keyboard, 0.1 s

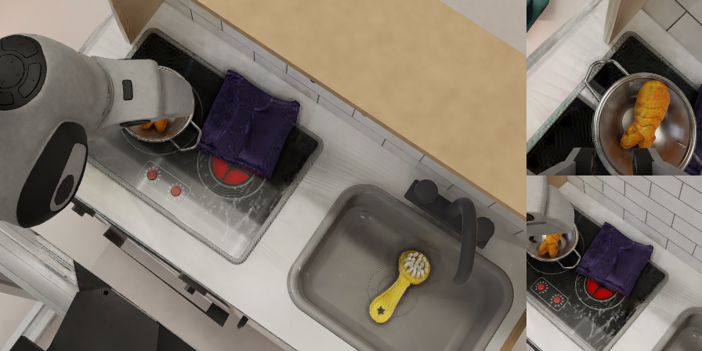R -169 995 284, 19 97 14, 98 -20 6, 26. Camera 1107, 0 98 21, 100 0 0

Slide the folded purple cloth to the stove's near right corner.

> d12 r2 s3 i1 e2 j1
